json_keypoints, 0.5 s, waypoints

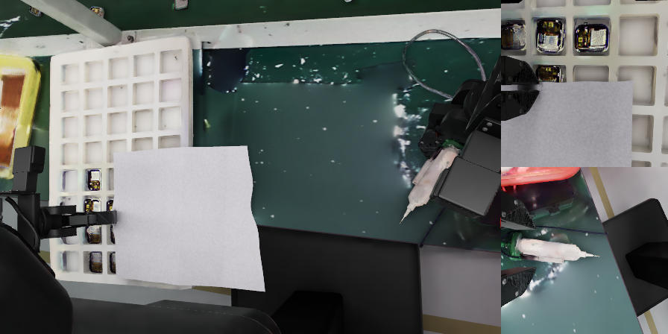R 216 -280 101, -23 11 -97, 43 90 1, 48. L 106 328 47, 2 -12 -99, 7 -99 12, 9. Camera 154 -194 717, 7 32 -95, 2 -95 -32
{"right": {"points": [244.0, -294.1, 216.7, 201.7, -311.0, 100.6, 230.7, -249.6, 101.0]}, "left": {"points": [104.3, 341.8, 165.9, 107.3, 313.5, 48.4, 105.2, 341.9, 45.0]}}

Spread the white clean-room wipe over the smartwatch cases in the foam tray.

{"right": {"points": [244.8, -294.1, 215.8, 202.1, -311.4, 99.9, 231.2, -249.4, 100.1]}, "left": {"points": [93.6, 406.5, 161.8, 94.6, 387.2, 43.0, 93.5, 407.1, 41.4]}}
